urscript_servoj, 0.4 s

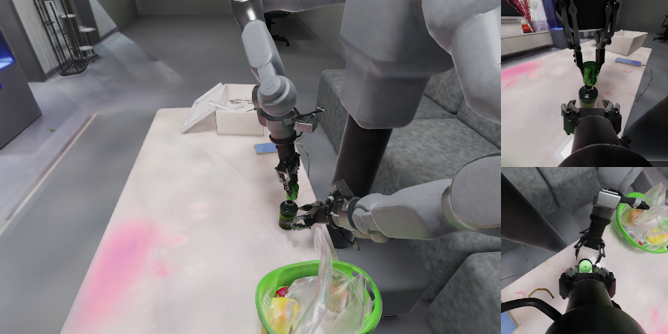R joints 17 80 -86 102 13 -30 -51, 224 95 148, -19 12 -97, 54 84 0, 34. L joints 37 -28 76 -104 -35 -16 -24, 219 104 53, 49 -61 -62, -78 -63 0, 80. Camera 396 708 713, -6 -79 -61, -100 7 0
servoj([0.2939, 1.3892, -1.5029, 1.7833, 0.2224, -0.5210, -0.8986]) # right
rq_move(156) # right
servoj([0.6503, -0.4917, 1.3324, -1.8231, -0.6178, -0.2811, -0.4160]) # left
rq_move(21) # left

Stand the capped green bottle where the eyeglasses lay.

rq_move(253) # right
servoj([0.6454, -0.5290, 1.3243, -1.7944, -0.6310, -0.2700, -0.4153]) # left
rq_move(24) # left
